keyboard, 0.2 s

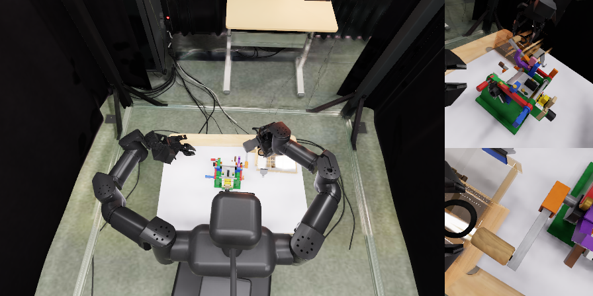R 231 1220 612, 0 100 0, -46 0 89, 57. L -141 1127 565, 81 59 2, -47 67 -57, 15. Camera 1337, 1 89 46, 100 -1 0

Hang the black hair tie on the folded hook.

R> x5 L> x1
